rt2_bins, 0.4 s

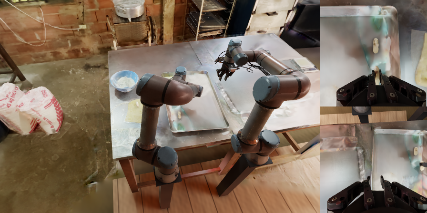R 536 -241 234, 0 1 -100, 8 100 1, 36. L 522 106 70, 0 0 -100, 11 99 0, 16. Camera -418 432 1167, 63 -12 -76, -19 -98 0

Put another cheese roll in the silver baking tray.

0 128 128 128 128 128 128 149 128 128 124 128 128 128 255
